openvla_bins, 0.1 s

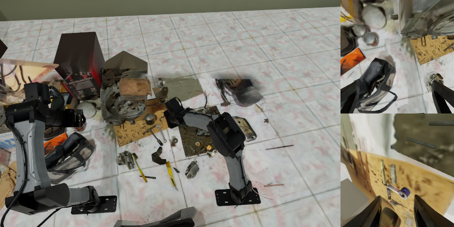R -12 28 1066, -33 5 94, 31 95 6, 45. L -406 27 756, 1 12 99, 100 -3 -1, 98. Camera 929, -2 -57 -82

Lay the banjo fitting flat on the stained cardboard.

131 126 118 124 130 125 116 128 128 128 128 128 128 255
